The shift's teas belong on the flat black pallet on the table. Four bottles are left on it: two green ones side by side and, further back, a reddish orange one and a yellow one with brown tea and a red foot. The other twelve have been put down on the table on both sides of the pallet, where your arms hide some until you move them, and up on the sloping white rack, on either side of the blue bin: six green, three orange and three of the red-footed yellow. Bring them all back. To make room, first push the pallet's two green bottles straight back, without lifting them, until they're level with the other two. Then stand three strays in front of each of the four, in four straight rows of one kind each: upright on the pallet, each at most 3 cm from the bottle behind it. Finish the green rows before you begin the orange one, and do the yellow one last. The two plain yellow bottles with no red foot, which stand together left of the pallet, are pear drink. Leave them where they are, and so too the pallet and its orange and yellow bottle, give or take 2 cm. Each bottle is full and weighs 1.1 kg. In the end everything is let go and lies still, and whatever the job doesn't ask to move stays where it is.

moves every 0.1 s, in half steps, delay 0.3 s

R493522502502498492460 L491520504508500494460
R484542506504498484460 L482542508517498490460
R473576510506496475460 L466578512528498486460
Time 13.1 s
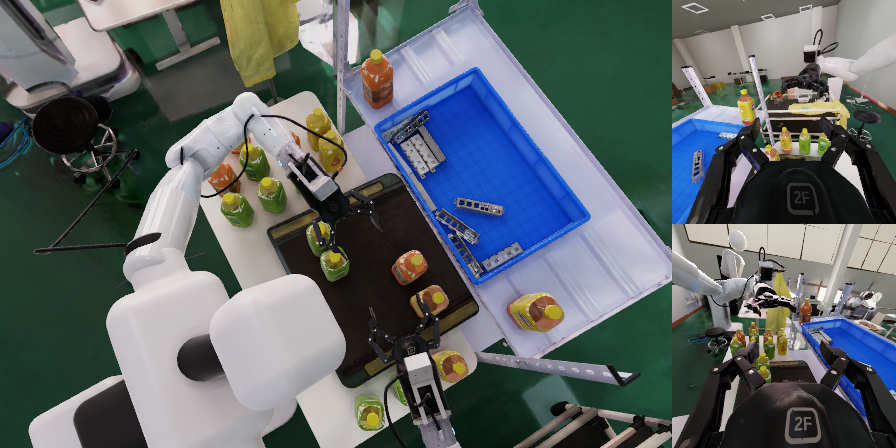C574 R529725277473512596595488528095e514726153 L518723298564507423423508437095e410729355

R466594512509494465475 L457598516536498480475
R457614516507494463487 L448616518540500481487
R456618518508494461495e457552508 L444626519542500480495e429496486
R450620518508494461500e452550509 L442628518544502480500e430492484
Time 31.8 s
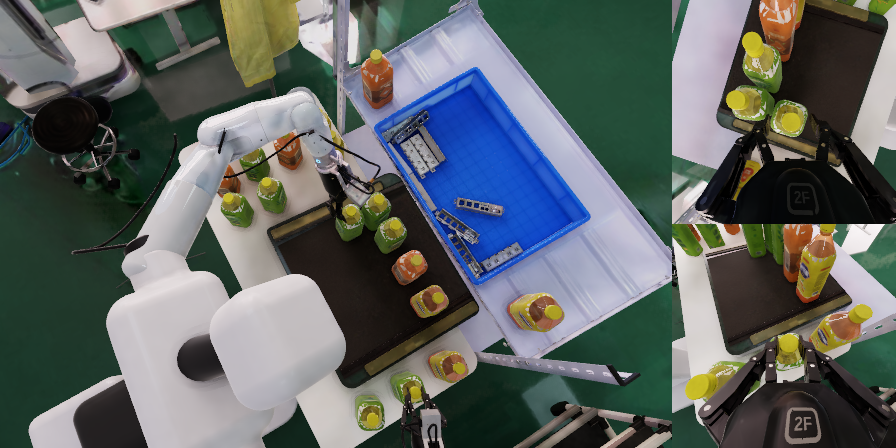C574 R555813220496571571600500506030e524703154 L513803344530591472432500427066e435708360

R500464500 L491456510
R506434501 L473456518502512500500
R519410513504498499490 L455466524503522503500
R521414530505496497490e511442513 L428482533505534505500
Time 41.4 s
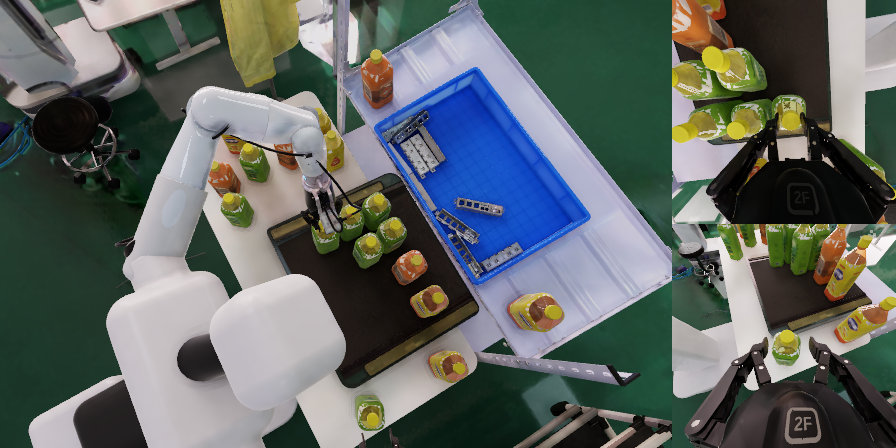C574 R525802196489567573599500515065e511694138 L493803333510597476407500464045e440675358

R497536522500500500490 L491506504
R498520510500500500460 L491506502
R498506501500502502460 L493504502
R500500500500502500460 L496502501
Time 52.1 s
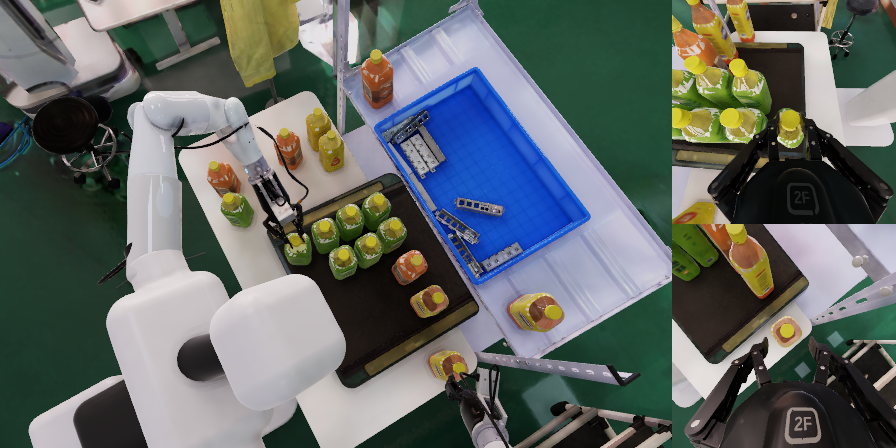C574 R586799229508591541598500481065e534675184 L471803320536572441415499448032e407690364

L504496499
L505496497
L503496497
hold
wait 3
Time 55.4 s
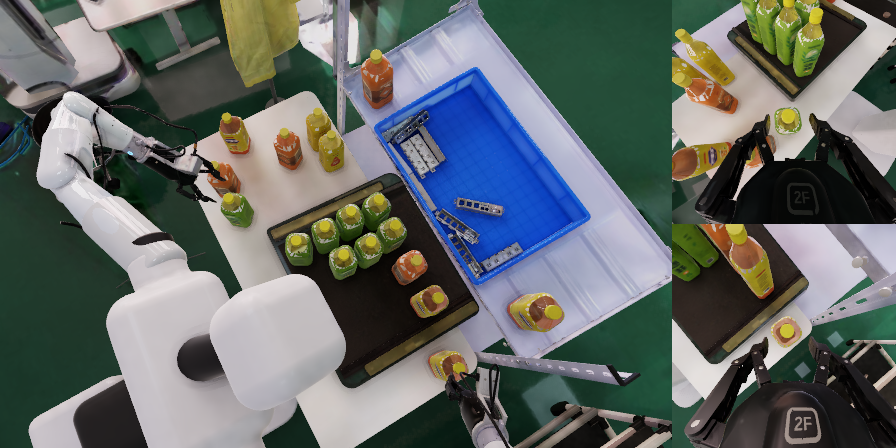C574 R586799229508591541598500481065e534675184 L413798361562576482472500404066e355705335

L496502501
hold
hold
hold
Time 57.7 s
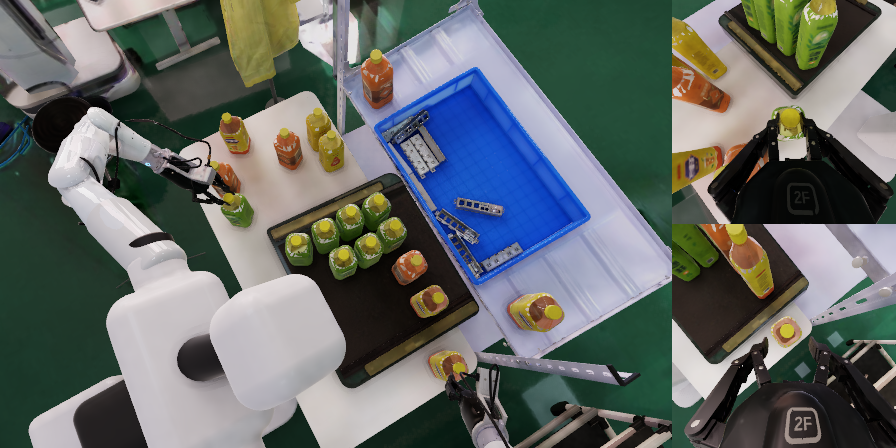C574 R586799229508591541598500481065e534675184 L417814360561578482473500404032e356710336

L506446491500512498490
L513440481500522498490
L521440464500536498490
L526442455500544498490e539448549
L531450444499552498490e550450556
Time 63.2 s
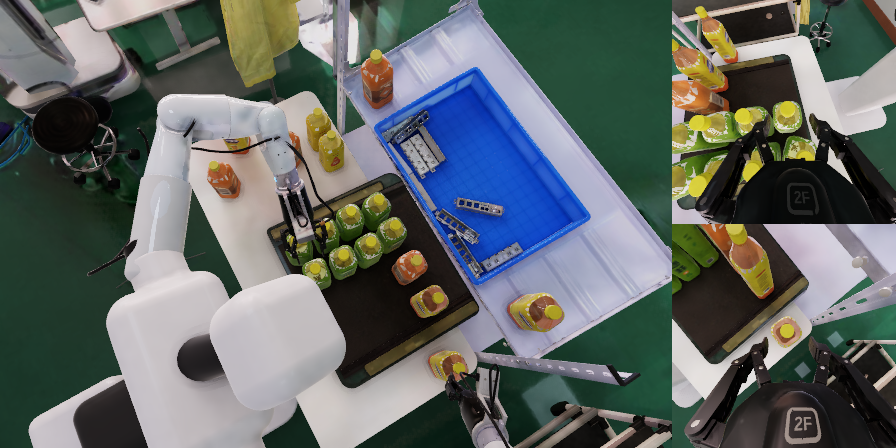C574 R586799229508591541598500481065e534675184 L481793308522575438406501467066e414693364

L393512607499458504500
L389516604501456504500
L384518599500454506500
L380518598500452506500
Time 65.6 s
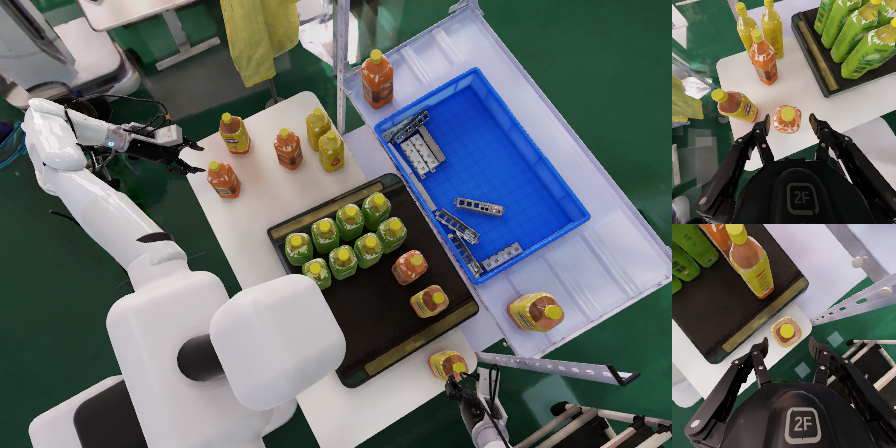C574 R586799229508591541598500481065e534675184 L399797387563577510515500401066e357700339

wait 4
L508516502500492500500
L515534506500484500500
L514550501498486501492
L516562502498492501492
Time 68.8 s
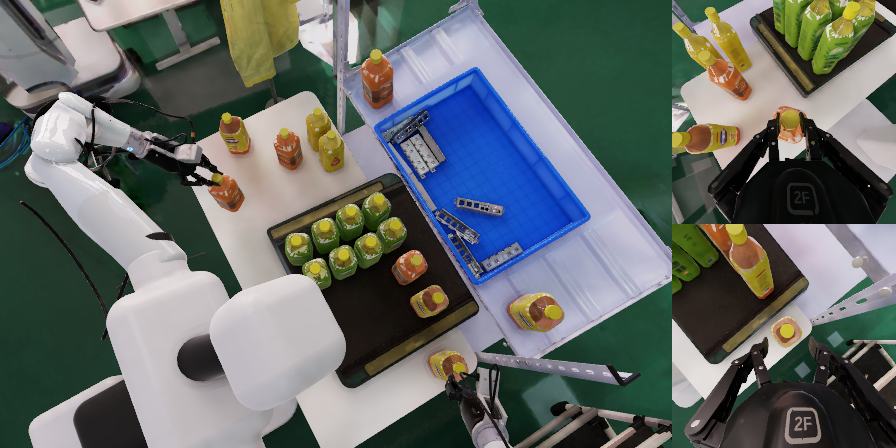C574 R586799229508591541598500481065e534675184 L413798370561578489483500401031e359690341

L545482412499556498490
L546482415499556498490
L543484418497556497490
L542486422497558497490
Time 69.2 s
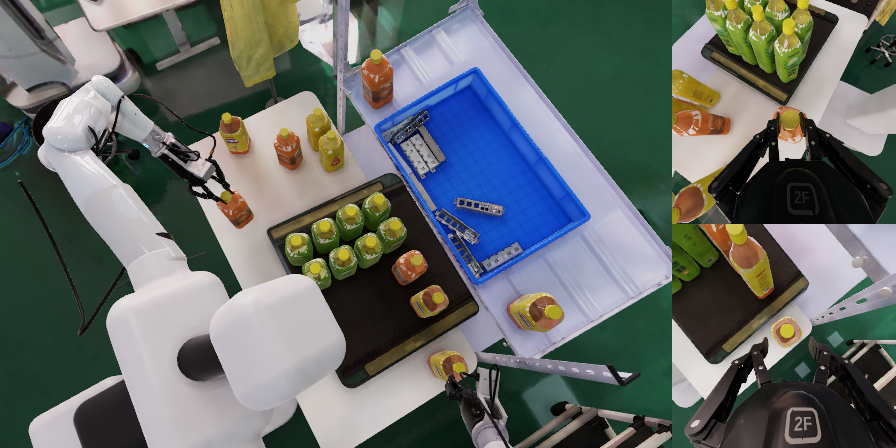C574 R586799229508591541598500481065e534675184 L421795353552578466446500416031e365688347

L544488424499558498490
L546488425499558496490
L545488427497558495490
L543490426497558497490
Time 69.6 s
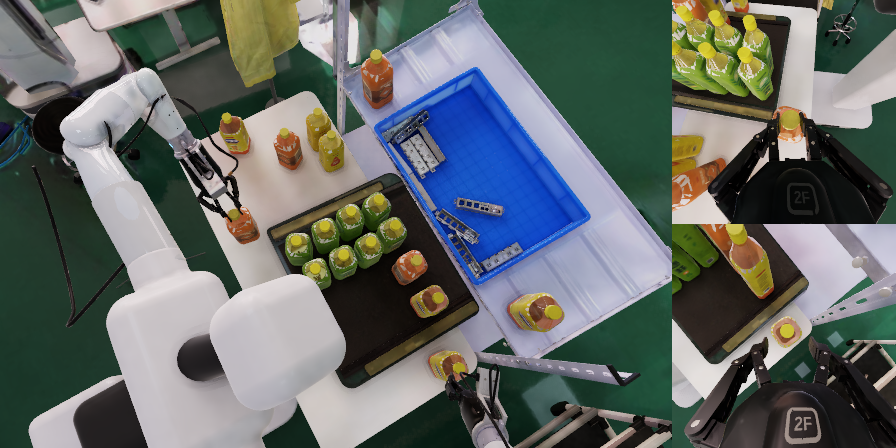C574 R586799229508591541598500481065e534675184 L427794337534578448418498443031e373691353

L546492425497558497490
L548492425497558495490
L550496424497558497490
L551500422497558497490
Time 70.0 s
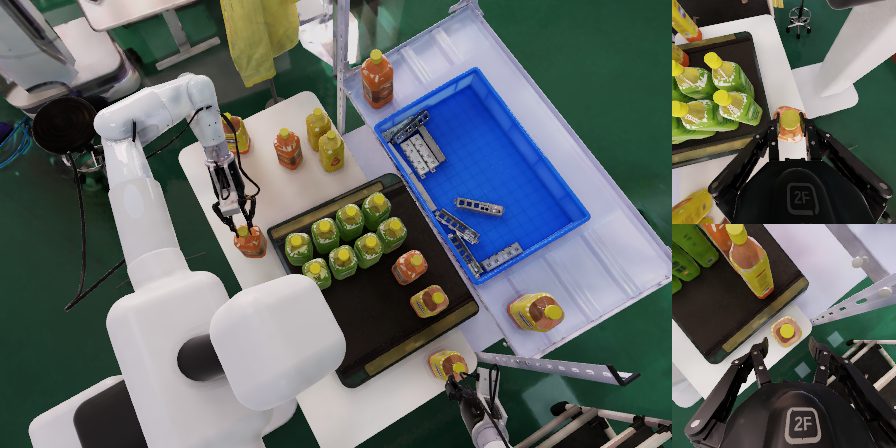C574 R586799229508591541598500481065e534675184 L434794324511578439402498480031e388697360

L563500415497554497490
L571502408498550500490
L580500396499540498490e657496476
L582496389497532497490e649488463
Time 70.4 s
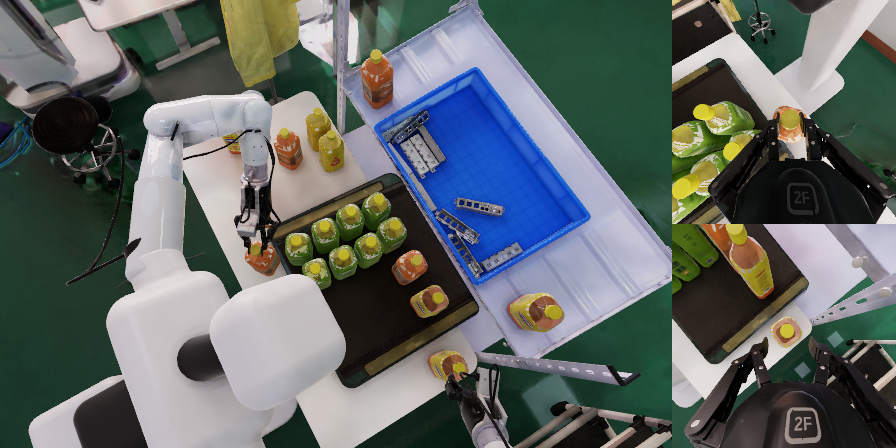C574 R586799229508591541598500481065e534675184 L443795310488578438402499518031e411701363

L584490387497518497490
L590490389499504498490
L588490405498490500490
L587486419496480499490
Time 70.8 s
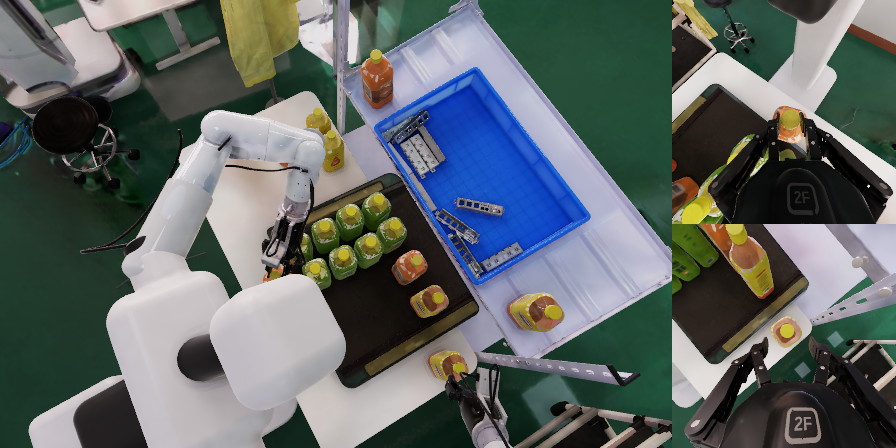C574 R586799229508591541598500481065e534675184 L455796293474578443408498540031e437702360

L593486449497470497490
L595484468497464497490
L607484494497456497490e492486506
L619482511497450497490e487486511
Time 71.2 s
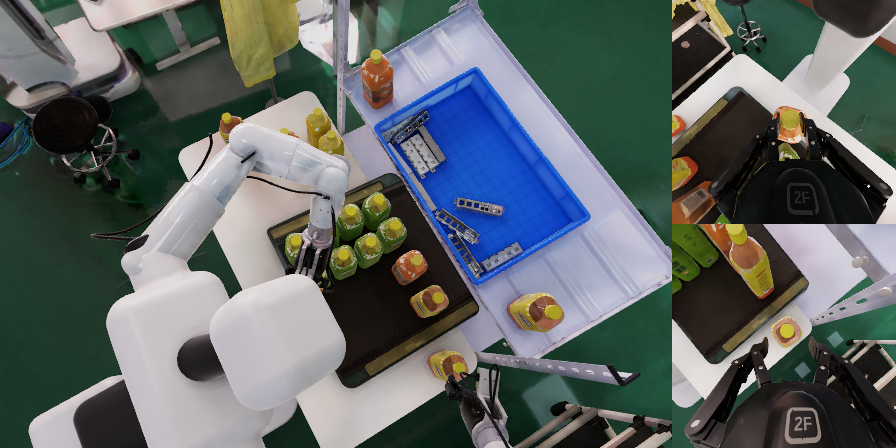C574 R586799229508591541598500481065e534675184 L475796275479578441405498531031e452703353

L630480533499444498490
L630480541499444498490
L631478545497444495490
L630478547497444495490
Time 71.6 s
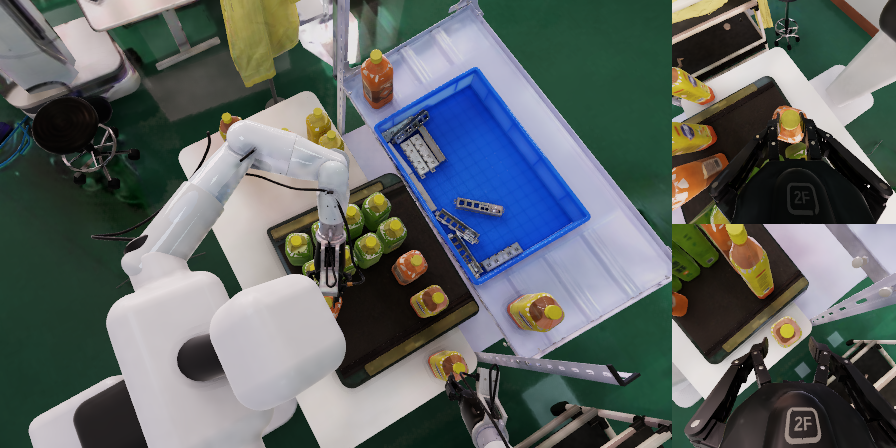C574 R586799229508591541598500481065e534675184 L496795275499578438400498499031e451701354

L624484550499448496490
L616486548499452496490
L597490539499460496490
L583492531499468496490
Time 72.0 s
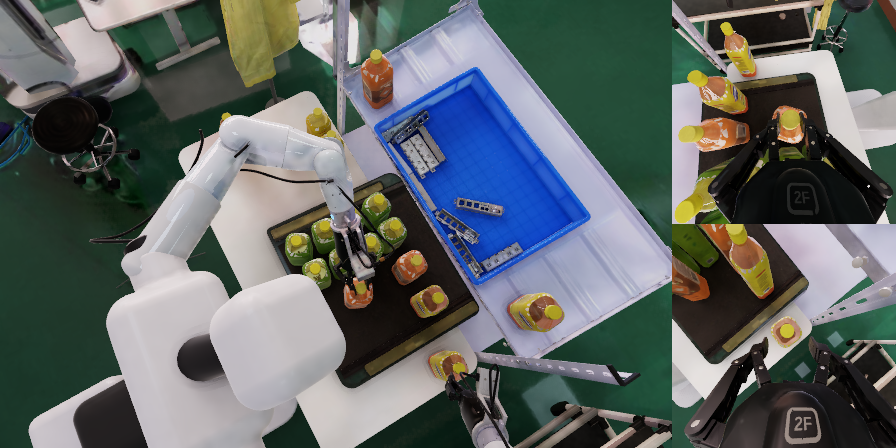C574 R586799229508591541598500481065e534675184 L520794285524578442409498460031e448700356

L558502517499480496490e505514497
L542508506499488496490e503520497
L525512498497494495490
L516510494
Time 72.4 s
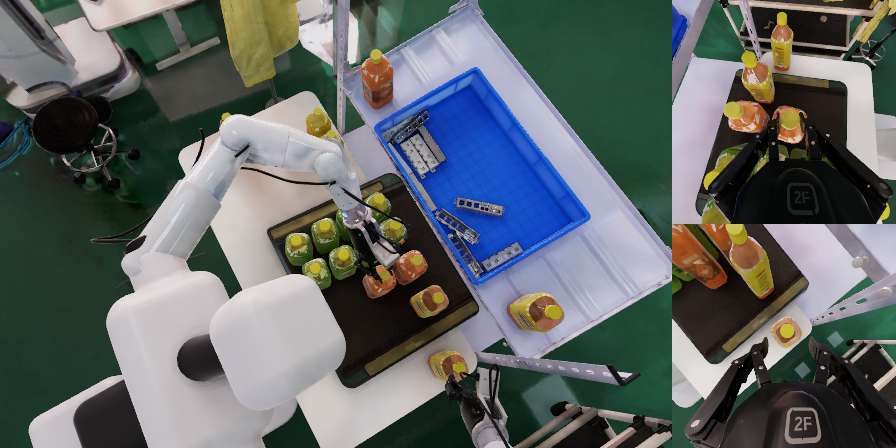C574 R586799229508591541598500481065e534675184 L536796294538579451422498437031e448700356

L516506496
L517500498
L517494498
L513494499
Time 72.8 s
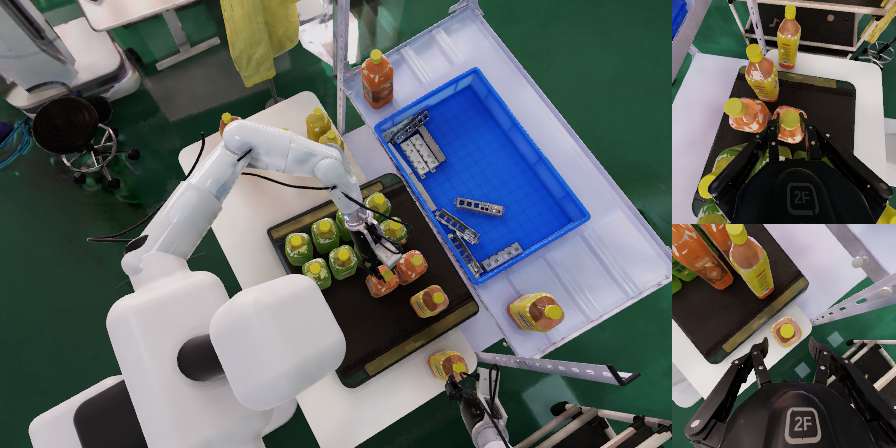C574 R586799229508591541598500481065e534675184 L538801294540578452424499435031e449703355

L512494501
L512494501
L512494501
L512494503
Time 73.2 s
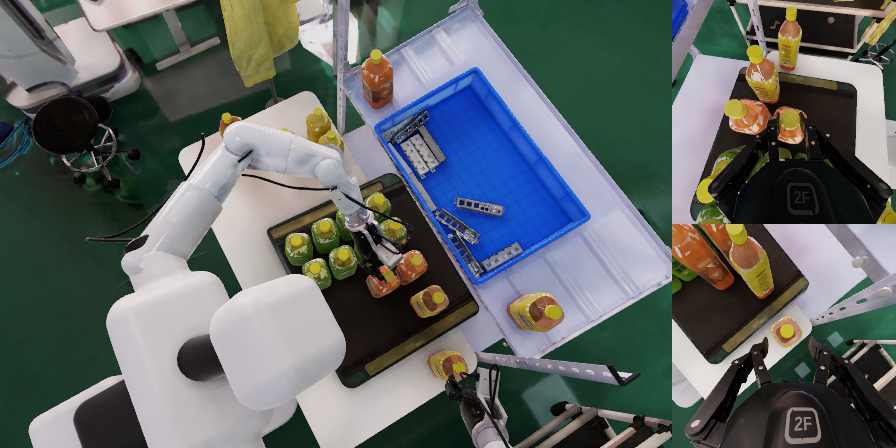C574 R586799229508591541598500481065e534675184 L539801294541578452424499435031e449705355

L510494502
L508494502
L504496501
L502496499
L502496499
L502496499500498500536
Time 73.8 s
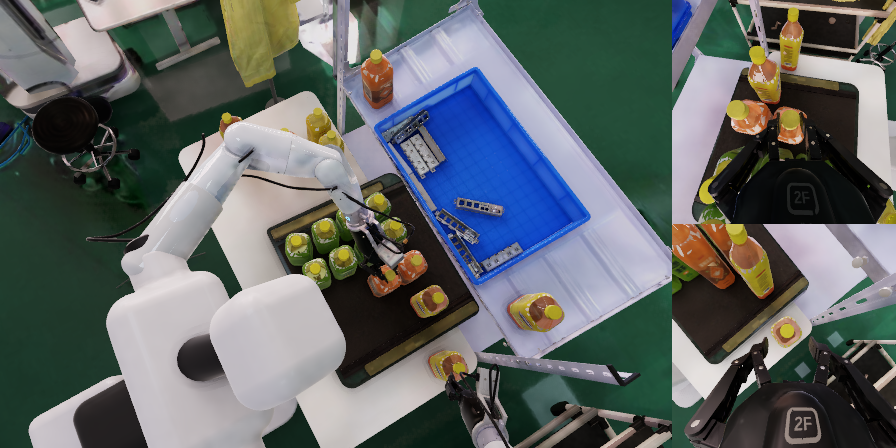C574 R586799229508591541598500481065e534675184 L540801294541577452425500434031e449705355

L502496499500498500536
L490480508502502500531
L473470518501502504513
L476450547498494500500
L478442573497486497500
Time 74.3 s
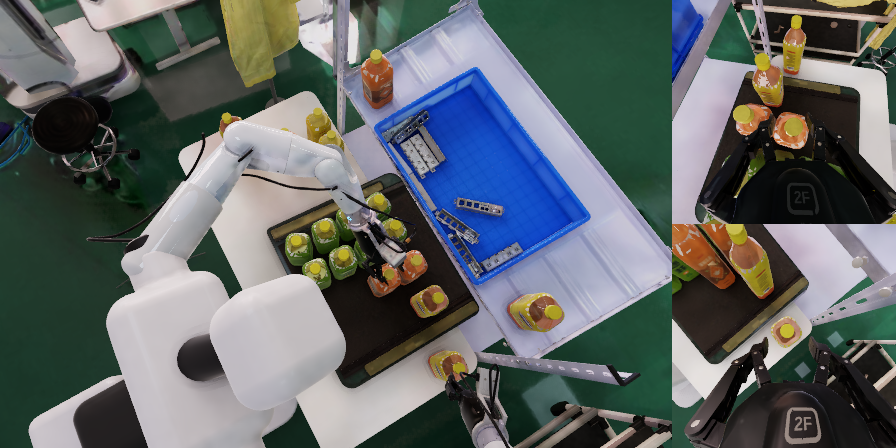C574 R586799229508591541598500481065e534675184 L542798294543577452425500433059e448703355

L474442603497480497500
L475440615495476497500
L476442626495470495500
L476446628495468495500
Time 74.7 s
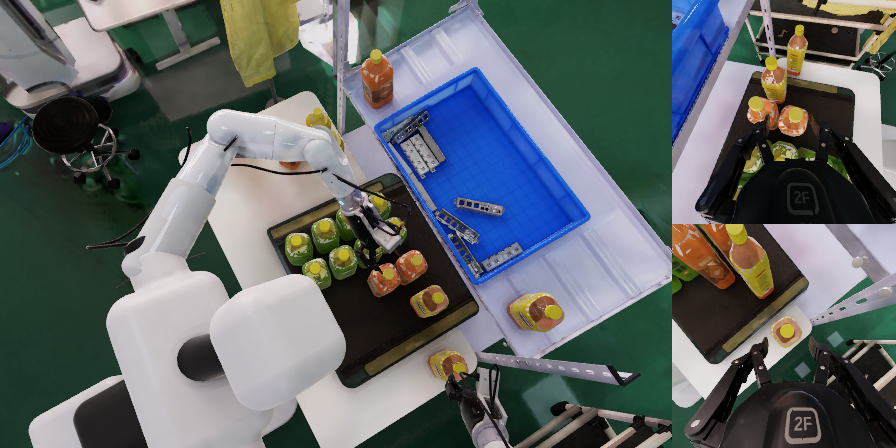C574 R586799229508591541598500481065e534675184 L538787304547575453429500430066e440699359

L475446624496468493500
L475444624496468493500
L475446624496468493500
L475446626496466493500
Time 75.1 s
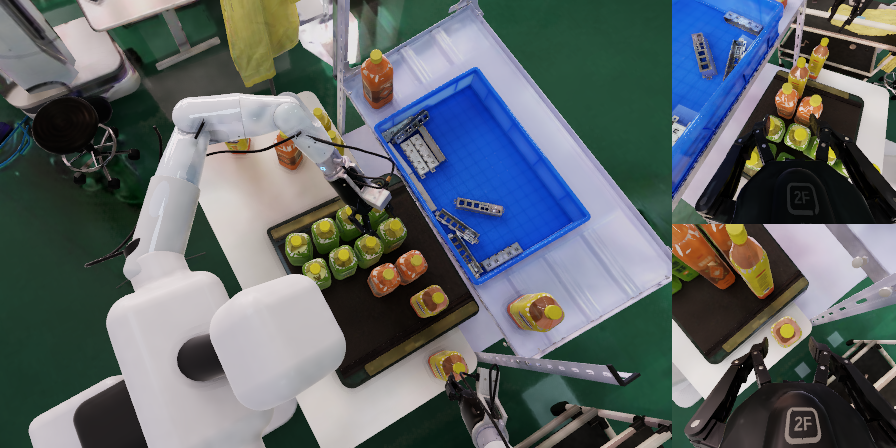C574 R586799229508591541598500481065e534675184 L535774327559570460444500417066e423695364

L473446623496466493500
L475444624496468491500
L475444622496468491500
L474446621498466493500
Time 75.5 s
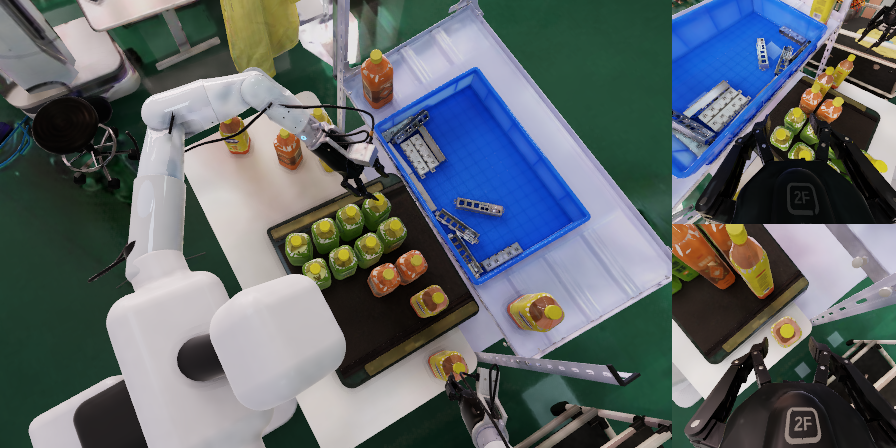C574 R586799229508591541598500481065e534675184 L532763349570565471461501408066e410693365

L474446619500466492500
L477444622501468490500e470506495
L477444624500468492500e481506495
L474456619500468494500
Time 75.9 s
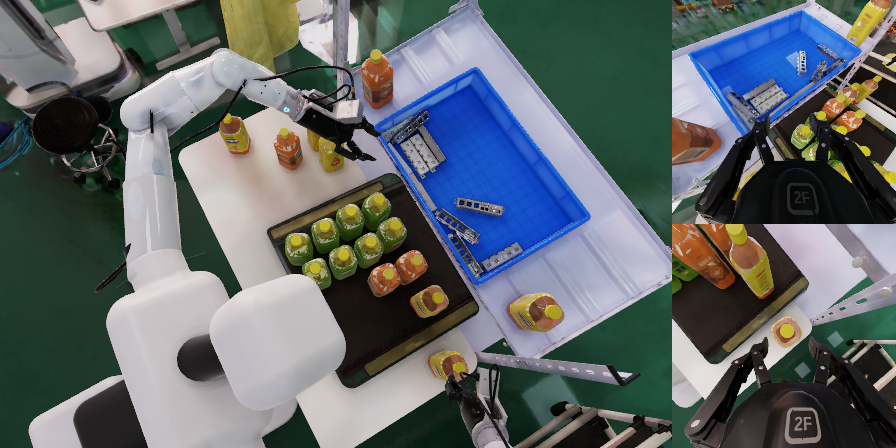C574 R586799229508591541598500481065e534675184 L529750373579559487483500401066e401692363

L473456615500468492500
L478444620501468490500
L478450610502470492500
L483454599504474493500
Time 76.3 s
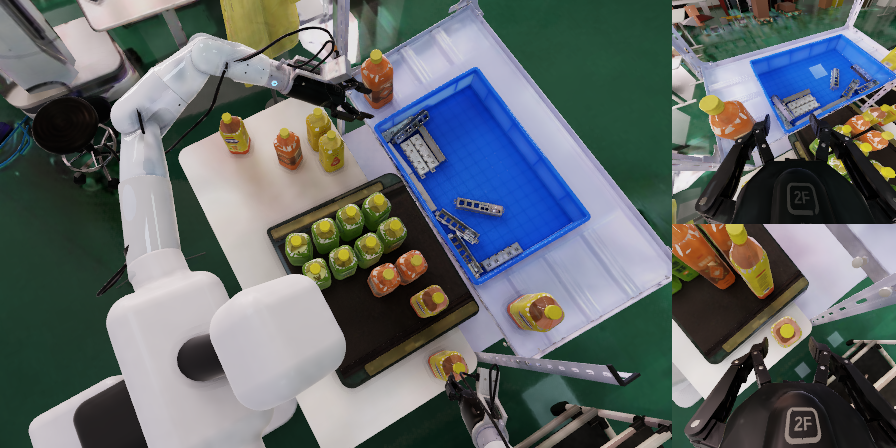C574 R586799229508591541598500481065e534675184 L525738398584553505506501400066e396692363

L489468569503482497500
L489480551500486498500
L497494522500494500500
L496506507
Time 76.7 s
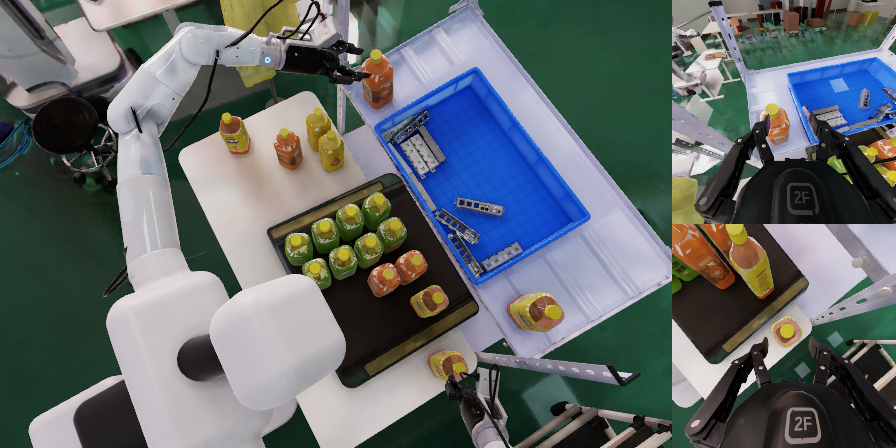C574 R586799229508591541598500481065e534675184 L521725423585546526528502404066e395691362

L498512501
L498512500
L497512497
L497512497
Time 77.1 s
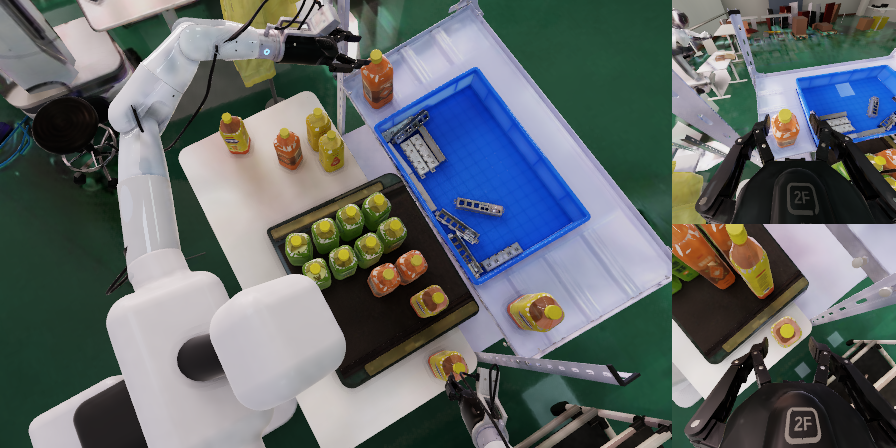C574 R586799229508591541598500481065e534675184 L520722428585545529532501405066e396690362

L498508500
L498506501
hold
hold
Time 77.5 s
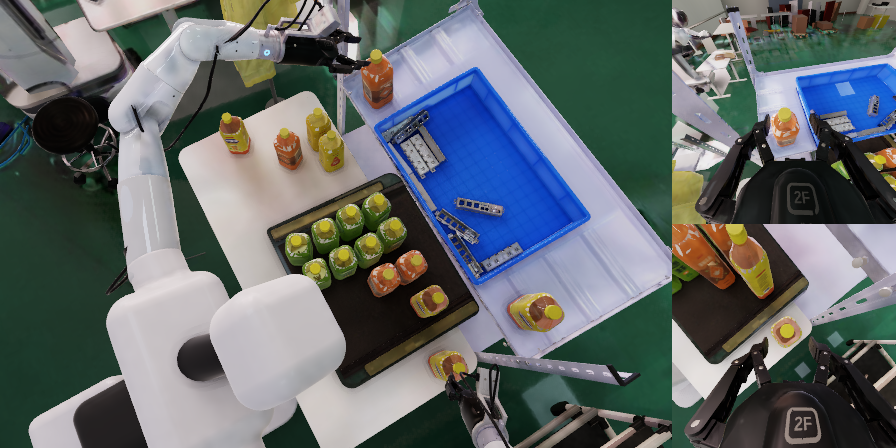C574 R586799229508591541598500481065e534675184 L520723427584545529532501405066e396690363

hold
L511512507497492505500
L521524516493486511500
L543532517498490510492
L557542520498494508492
L548546516499498506486
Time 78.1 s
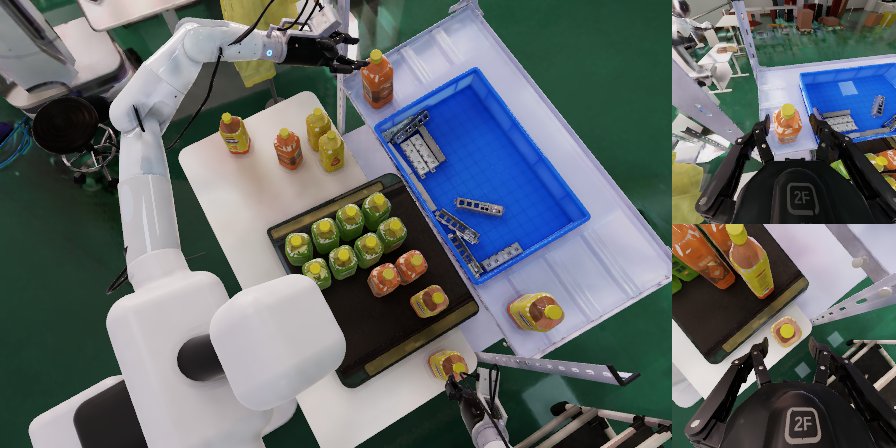C574 R586799229508591541598500481065e534675184 L520726429581549532537500407066e398689363

L537538509500500502490
L520520503500500500460
L506508500500500500460
L502500500500500500460
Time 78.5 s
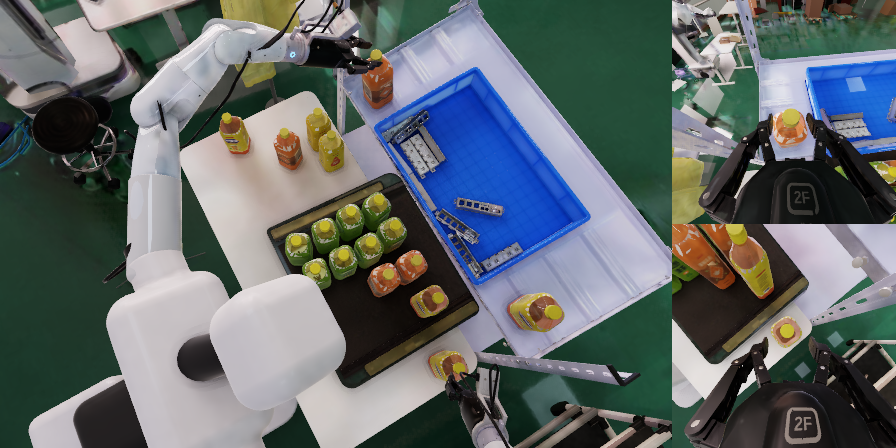C574 R586799229508591541598500481065e534675184 L528733433577553535541500409057e408688364

L502498500500500500470
L502498500500500500470
L502500500500500500470
hold
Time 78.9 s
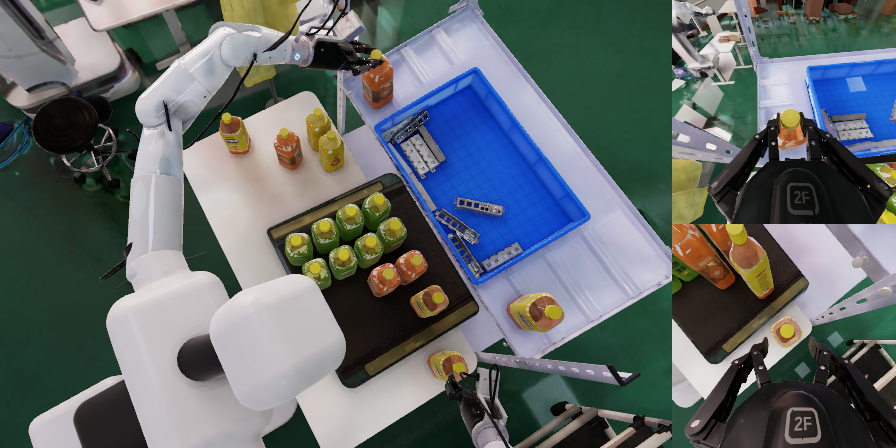C574 R586799229508591541598500481065e534675184 L530735433577553535541500409031e410688364

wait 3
L498482500
L497466497
L502458500496500509490
L511452505492500516490
L519442497493500513490
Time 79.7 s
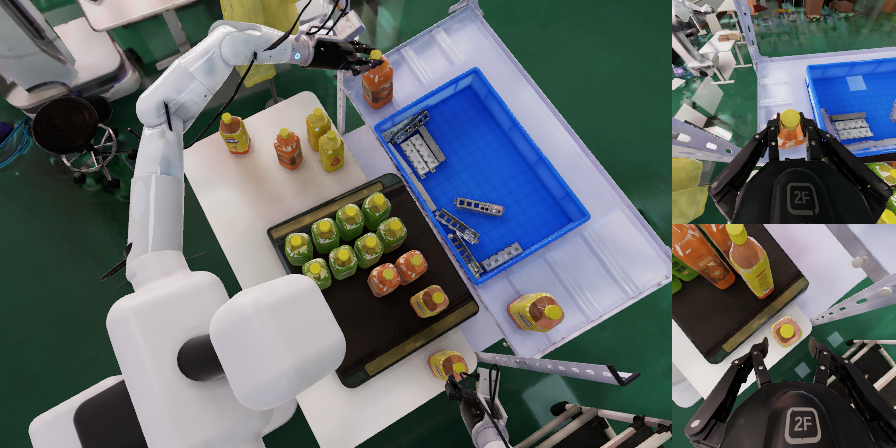C574 R586799229508591541598500481065e534675184 L529735433576555534541500409031e412687364

L527434484495500505490
L508436469499504498490
L484446459500504494490
L450462444501514494490
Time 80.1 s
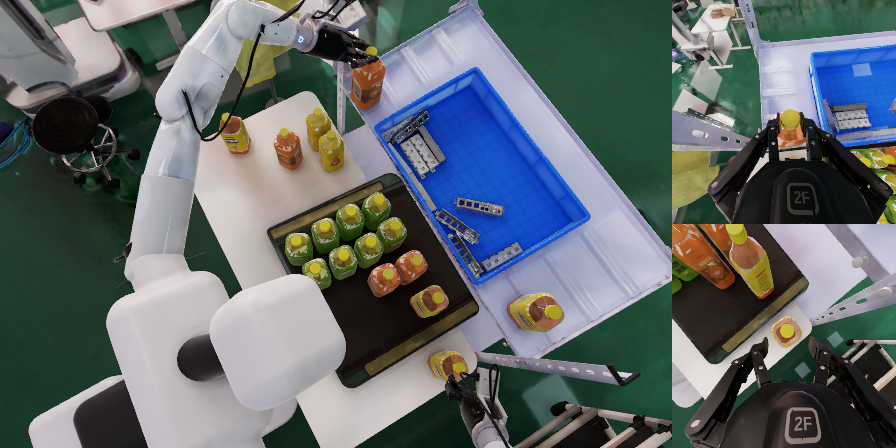C574 R586799229508591541598500481065e534675184 L527733434568566531541501409031e424678362

L428472443503522495490
L421480430501528494490
L427478420500532492490
L452478414498532491490
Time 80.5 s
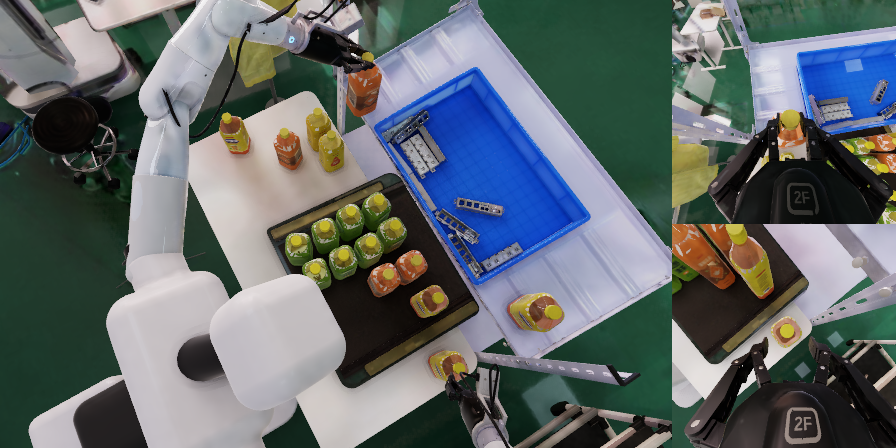C574 R586799229508591541598500481065e534675184 L523727424569567527536500407031e418675362

L471480412498528491490
L492484393500532494490
L504486379500536494490
L516490372500538494490
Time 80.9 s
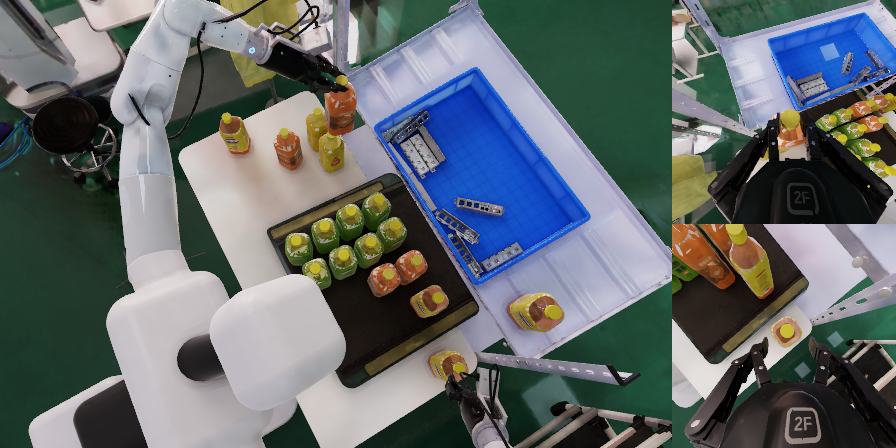C574 R586799229508591541598500481065e534675184 L506729406573568509512500401031e402680363

L520494371500538494490
L523496370500538494490
L525496370497538495490
L526496371497536495490
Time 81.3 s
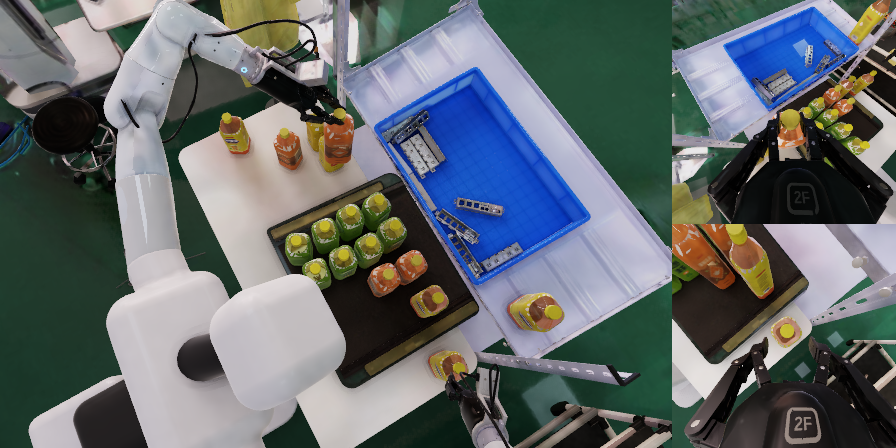C574 R586799229508591541598500481065e534675184 L505730385574567492490500401031e398683362

L529498369499536496490
L529496367500538494490
L531496370500538494490
L529498369497538495490
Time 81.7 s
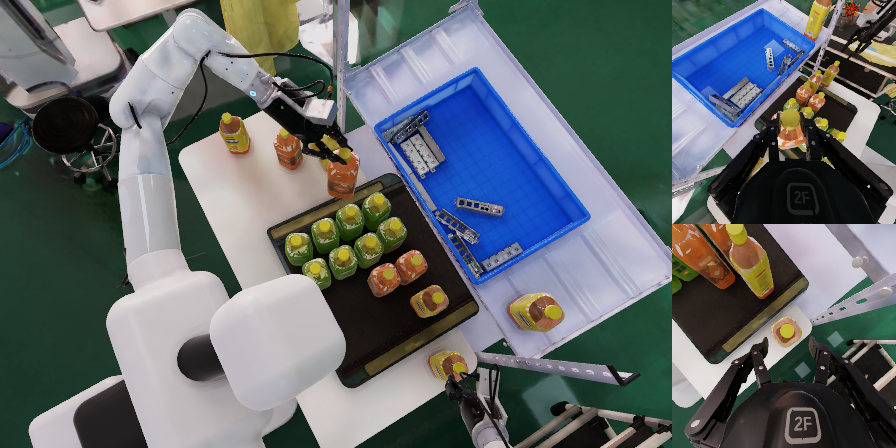C574 R586799229508591541598500481065e534675184 L508733359569567472464499407031e399684363

L529500367497538495490
L527502367497538495490
L528504365499538496490
L522514372499536498490
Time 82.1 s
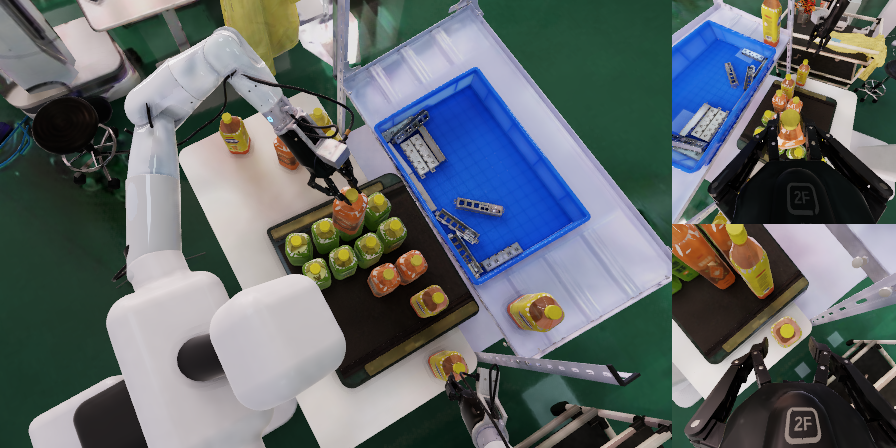C574 R586799229508591541598500481065e534675184 L512737330558567453438499422031e408685364

L519520377497536497490
L512536396497532497490
L507548409495528497490
L499570423496524499490
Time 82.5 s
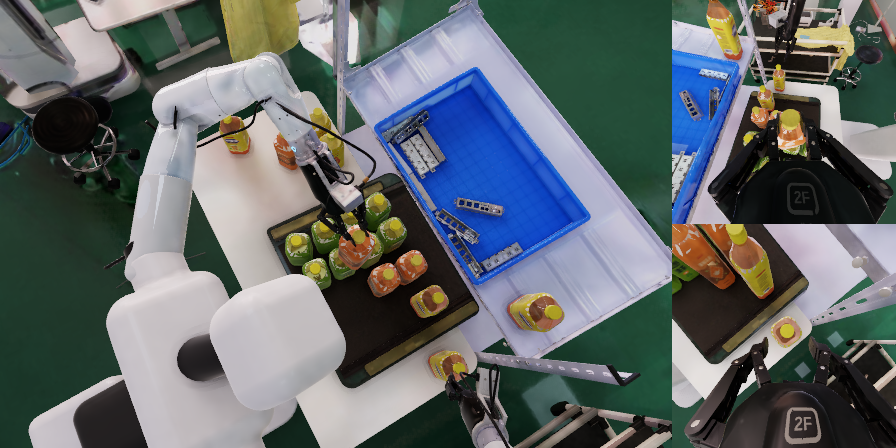C574 R586799229508591541598500481065e534675184 L515742305544567440419500441031e421686364

L493586428496522499490e542540490
L500600444496518499490
L509604457496512501490
L522606470496506501490
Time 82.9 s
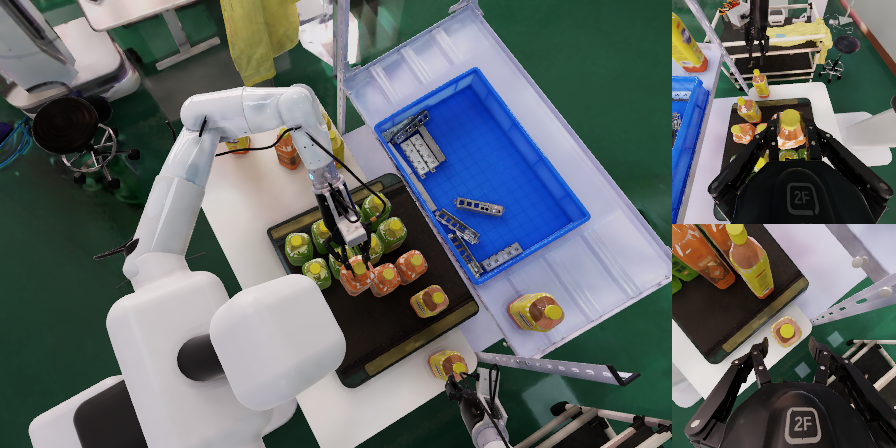C574 R586799229508591541598500481065e534675184 L514756289531567432409500458031e433692362

L526608480
L525592484
L522574485496500501490
L516550485
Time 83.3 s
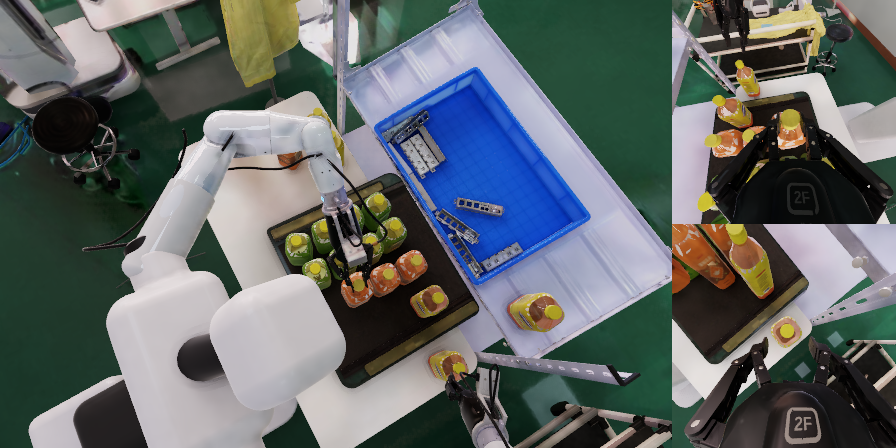C574 R586799229508591541598500481065e534675184 L516780284525567430406501466031e440703359

L512532486
L509516488
L511510490
L511504490
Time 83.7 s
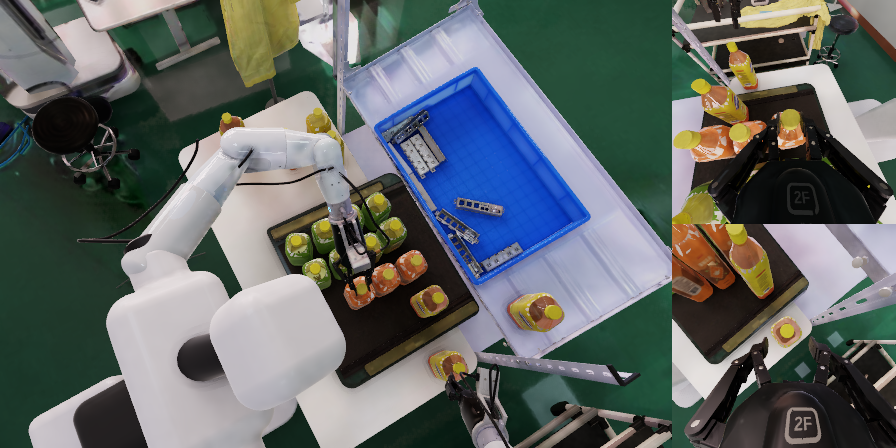C574 R586799229508591541598500481065e534675184 L518795283525567430406500467031e445712355

L509500490
L511494490
L508492494
L505492495
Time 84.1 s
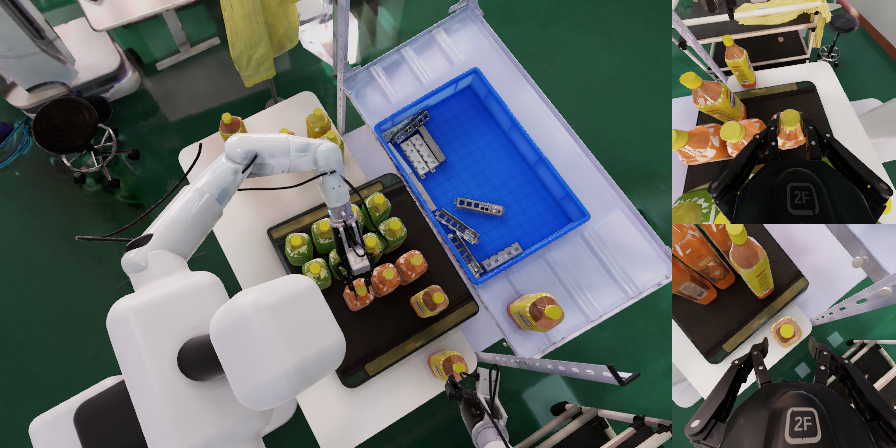C574 R586799229508591541598500481065e534675184 L519801283524566429406499467031e446715353

L505494497
L507494498
L507492498
L505494497
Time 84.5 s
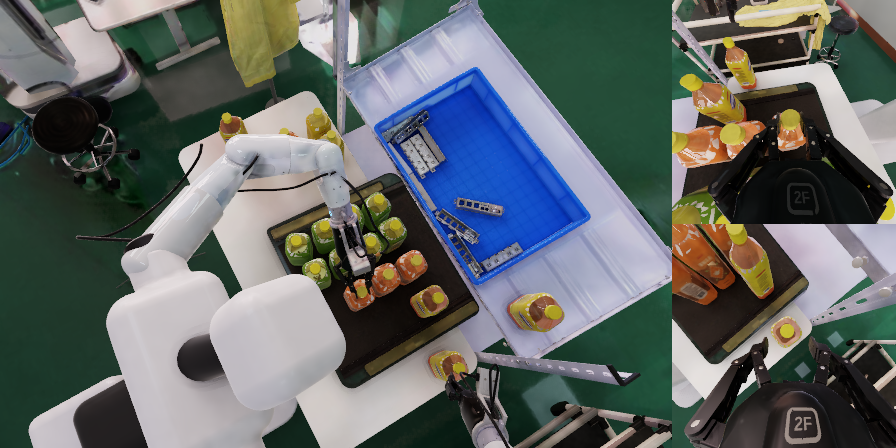C574 R586799229508591541598500481065e534675184 L519801282525566429406499467031e447716353

L505494497
L504494499498500500536
L502494499498500500536
L495480511500502500531
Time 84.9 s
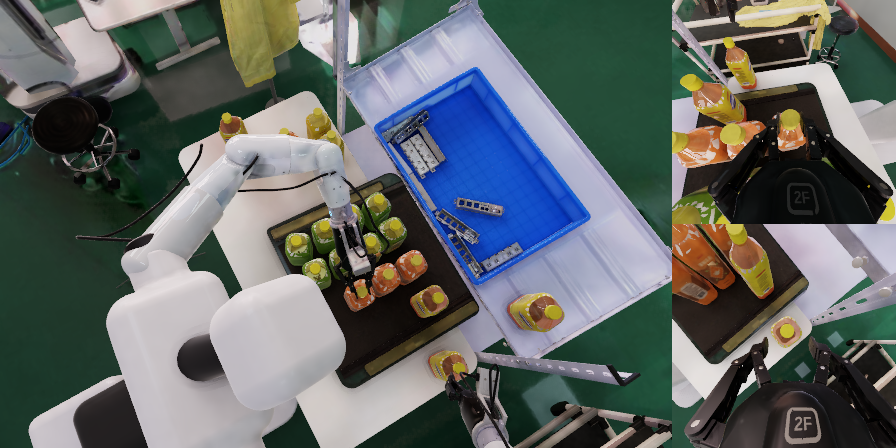C574 R586799229508591541598500481065e534675184 L519801282525566429406499467031e447716353

L482474529502502500512
L476470556502492500500
L467474572501482502500
L452488601503472503500
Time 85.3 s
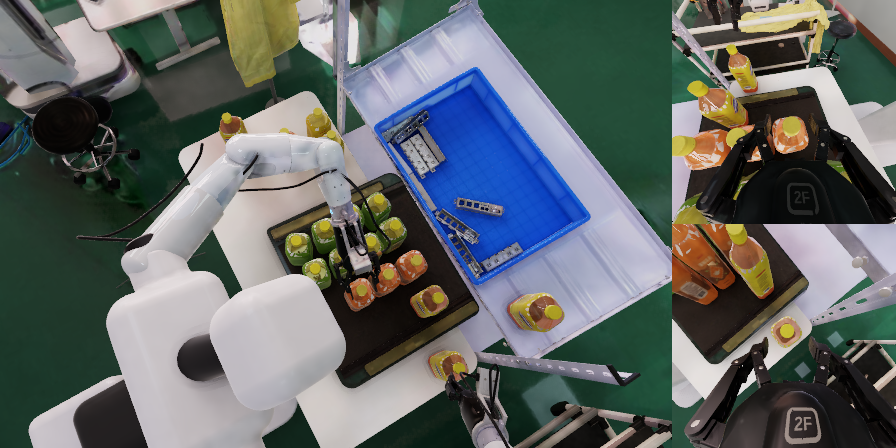C574 R586799229508591541598500481065e534675184 L520797282525564428406500467065e445715354

L443494620504464501500
L434506632503458503500
L431510633501456502500
L430514631501454504500
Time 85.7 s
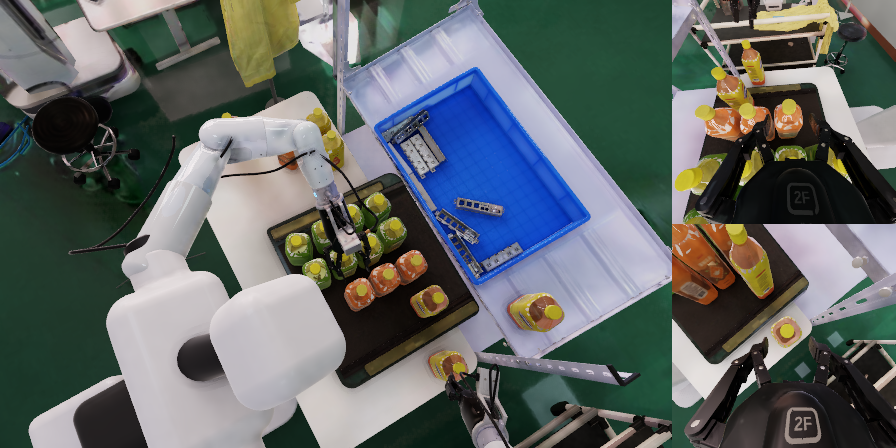C574 R586799229508591541598500481065e534675184 L513791296535565432411500455066e430710360

L426516630503454505500
L424516629503456505500
L426518630503456505500
L425520627500456506500
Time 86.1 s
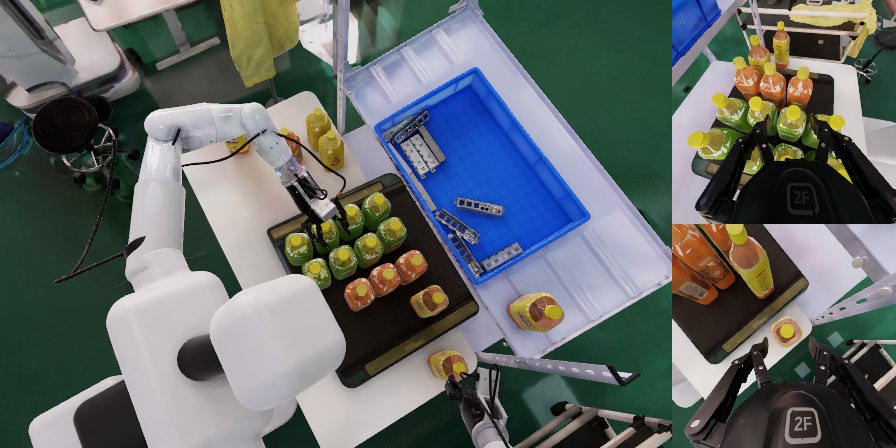C574 R586799229508591541598500481065e534675184 L502791321553565446429500430066e403705363

L423520625500456506500
L421522626502454507500
L421522626502454509500
L420522622500454508500
